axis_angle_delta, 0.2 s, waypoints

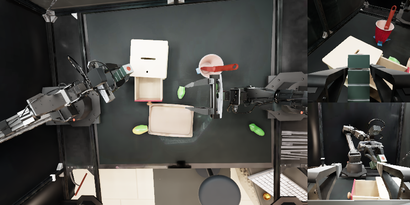R 32 -26 233, 0 98 19, 100 0 1, 66. L 131 200 191, 36 -78 -51, -90 -44 5, 36. Camera 97 20 901, -11 10 -99, -5 -99 -10

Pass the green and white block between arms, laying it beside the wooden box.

right position: 0.0 -0.3 -0.6; rotation: -0.96 0.29 -0.01 1.2; gripper: 6.7
left position: 1.5 2.1 -1.8; rotation: 0.86 0.26 0.44 7.5; gripper: 0.0
